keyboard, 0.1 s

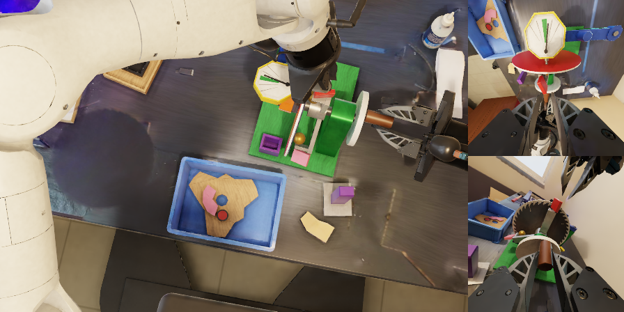R 237 901 280, -84 33 43, 24 -49 84, 22. L 141 808 306, 36 93 -12, 31 1 95, 21. Camera 1068, 0 97 23, 100 0 0

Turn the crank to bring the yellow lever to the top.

R> a2 f3 s6 x22 L> e4
